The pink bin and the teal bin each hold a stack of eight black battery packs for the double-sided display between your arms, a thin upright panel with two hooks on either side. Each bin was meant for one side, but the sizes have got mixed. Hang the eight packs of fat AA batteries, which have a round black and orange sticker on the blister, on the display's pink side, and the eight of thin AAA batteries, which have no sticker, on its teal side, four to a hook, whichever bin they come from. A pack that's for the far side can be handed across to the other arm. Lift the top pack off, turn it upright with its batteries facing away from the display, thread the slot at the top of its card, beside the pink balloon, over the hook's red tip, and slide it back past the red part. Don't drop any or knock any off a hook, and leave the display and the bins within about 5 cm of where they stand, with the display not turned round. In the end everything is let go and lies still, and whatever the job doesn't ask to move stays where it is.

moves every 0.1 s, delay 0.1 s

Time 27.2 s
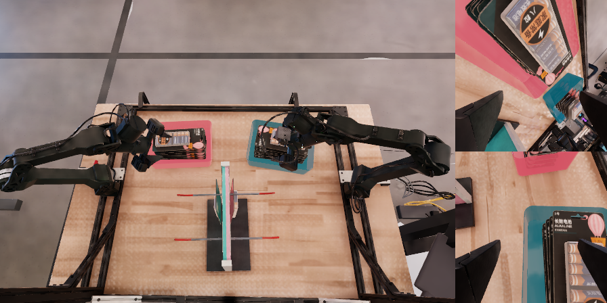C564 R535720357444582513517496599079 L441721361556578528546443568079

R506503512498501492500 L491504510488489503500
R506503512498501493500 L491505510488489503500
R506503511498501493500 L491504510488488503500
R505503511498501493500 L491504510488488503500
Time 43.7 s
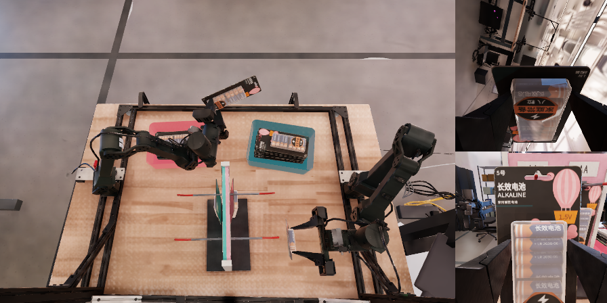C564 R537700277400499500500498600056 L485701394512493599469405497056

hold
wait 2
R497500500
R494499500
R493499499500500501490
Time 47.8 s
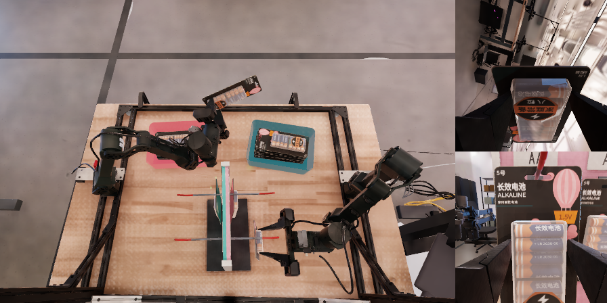C564 R515702277401490499500497600056 L485701394512493599469405498056

R486501500500500504490
R486500499500500503490
R485500499500500503490
R485500499500500504490
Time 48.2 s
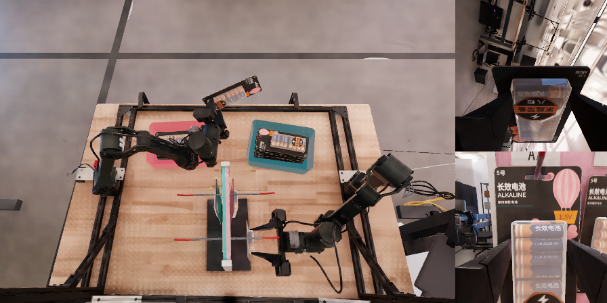C564 R510703277401485499500498600056 L485701394512493599469405498056

R486500500500500504490
R486501500500500503490
R486500499500500503490
R486500499500500503490
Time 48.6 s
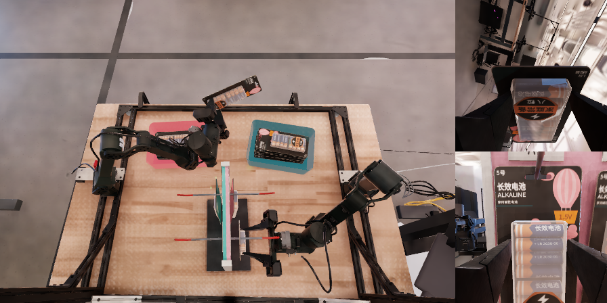C564 R503703277402480499500498600056 L485701394512493599469405498056

R492501500501500502525
R497501500501499501525
R500500500500500500522
R500502499500500499505
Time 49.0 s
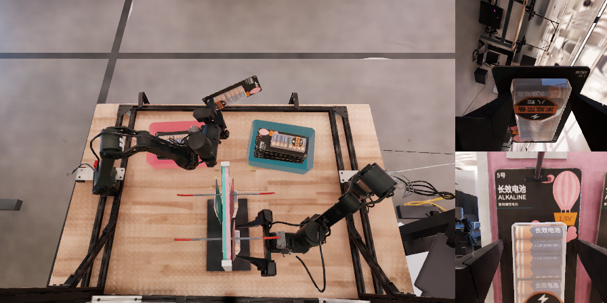C564 R500702277403477499500498600075 L485701394512493599469405498056

hold
hold
hold
R503501501
R505501501
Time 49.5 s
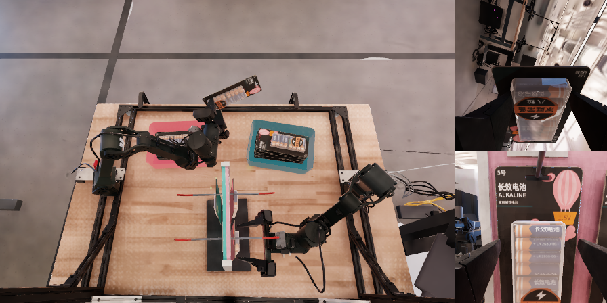C564 R500703277403477499500497600079 L485701394512493599469405498056

R510501500
R513500500
R515500500
R511500500
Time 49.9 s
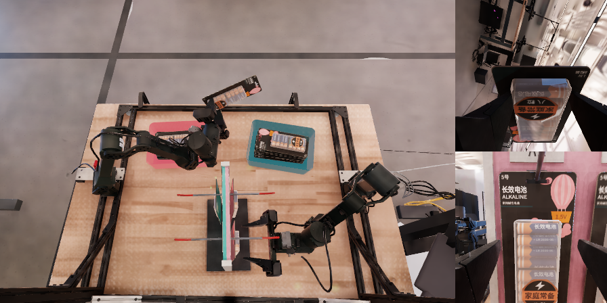C564 R504703277403477499500498600079 L485701394512493599469405498056

R508500506495502498500
R506501512491504497500
R506501514488506497500
R504502514489506498500
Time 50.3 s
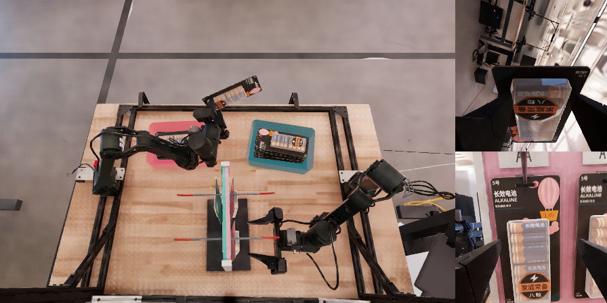C564 R508703280402480505504506600079 L485701394512493599469405498056

R504501514489506499500
R503502515490506499500
R503502515491505500500
R502502515491505500500
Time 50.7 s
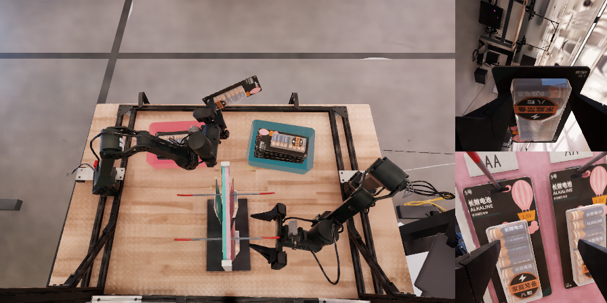C564 R509703286403482516512520597079 L485701394512493599469405498056

R502501515491505500500
R502500514491505501500
R501502515491506501500
R501502515491506500500
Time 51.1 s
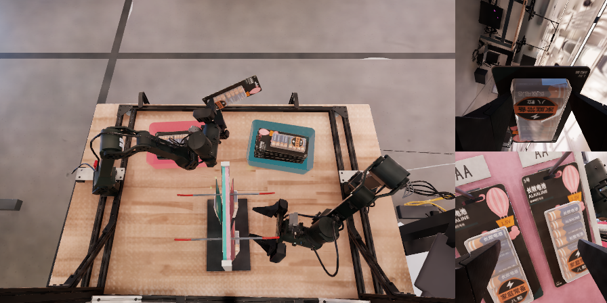C564 R510703292405483525519532593079 L485701394512493599469405498056

R501502515491506500500
R501502515492505501500
R501501515492505502500
R501501515492505502500
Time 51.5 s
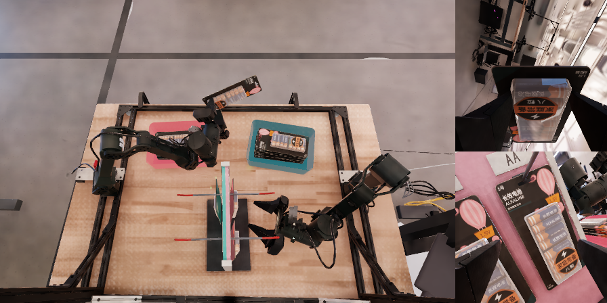C564 R511704298407486534525543587079 L485701394512493599469405498056

R501501515492505501500
R501501515492506501500
R501501515492506502500
R501502515493506502500
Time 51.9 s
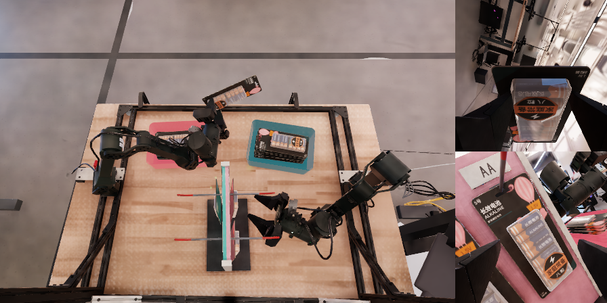C564 R511704304411488543531553579079 L485701394512493599469405498056

R501501515493505502500
R500501515493505503500
R500502515493505503500
R500501515493506503500
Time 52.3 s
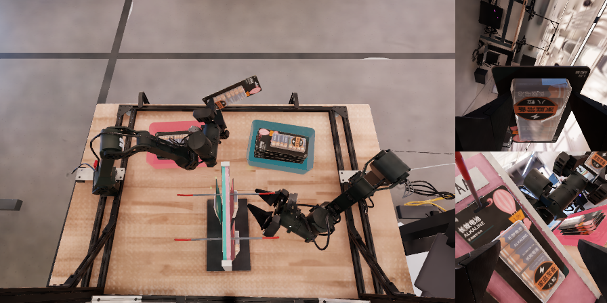C564 R511704310415489551534562571079 L485701394512493599469405498056

R501501514494505502500
R501501514494505502500
R500502515494505502500
R500501516494506503500
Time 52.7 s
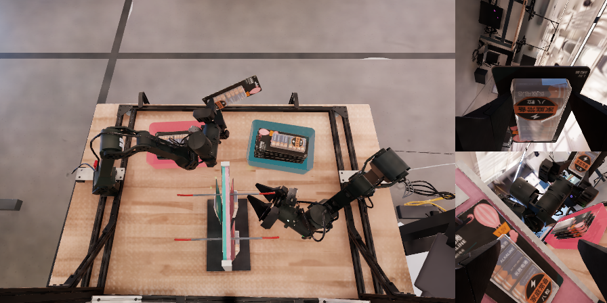C564 R512705315418490557536567564079 L485701394512493599469405498056

R500500515495505503500
R500501514495505503500
R499501515495505503500
R499501515495506503500
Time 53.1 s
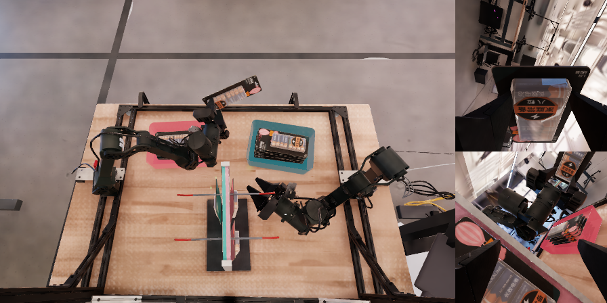C564 R512705321423491563538574556079 L485701394512493599469405498056

R499501514496505502500
R499500514496505503500
R499500514497505503500
R499500515497505503500
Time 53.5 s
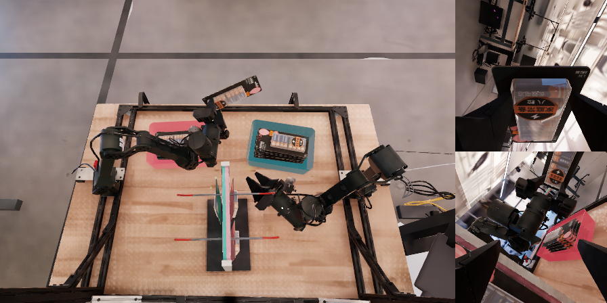C564 R512705328429492570539579548079 L485701394512493599469405498056

R499501515497505503500
R498500514496505503500
R498499514497505503500
R498498515497505503500
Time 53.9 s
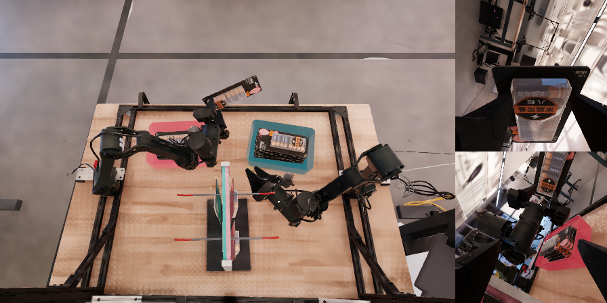C564 R511705333434492575539582542079 L485701394512493599469405498056

R499498515497505503500
R498499514497504503500
R498498514497504504500
R498498514498504504500
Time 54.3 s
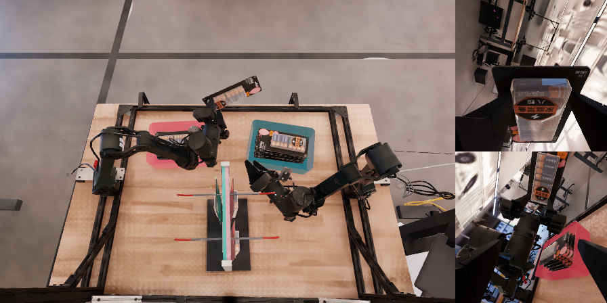C564 R511704340440493580537586536079 L485701394512493599469405498056

R498498514498505503500
R498498514498504504500
R498498514498504504500
R498498515498504503500
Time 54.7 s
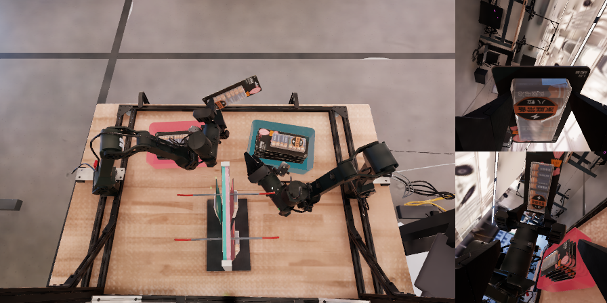C564 R510703346446492583534589531079 L485701394512493599469405498056

R498497513498504503500
R499497514499505503500
R498497514499505503500
R498498514499505502500
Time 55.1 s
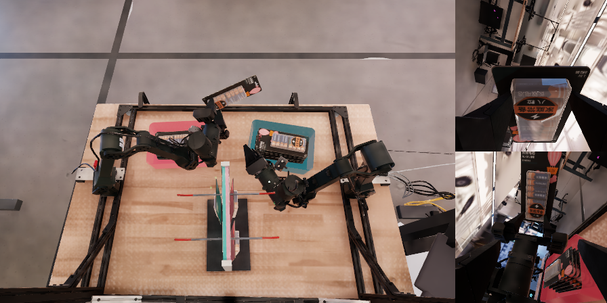C564 R510702351451491587532591527079 L485701394512493599469405498056

R498498514498505502500
R498497513498506501500
R498497514498506501500
R498497514499507501500
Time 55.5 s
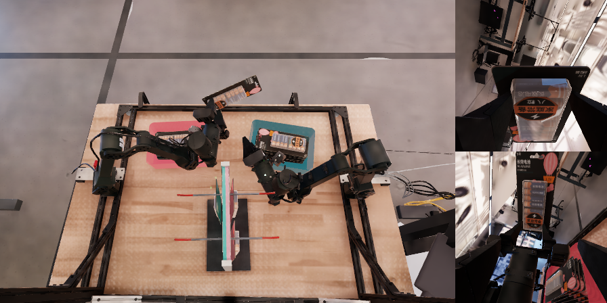C564 R509701356457492590531592523079 L485701394512493599469405498056

R497497514499506501500
R498497514498507501500
R498497514498507500500
R498497514499507500500
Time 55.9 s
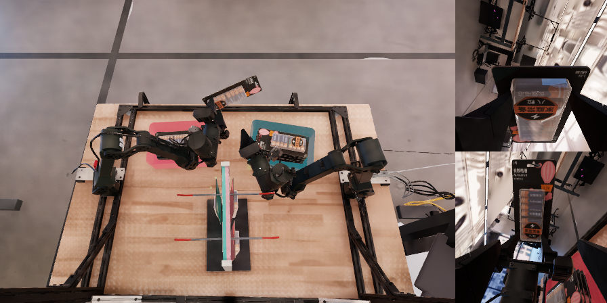C564 R508700363467493594532593518079 L485701394512493599469405498056

R498497513499507500500
R498497513499507501500
R498497514499506500500
R498497515499506500500
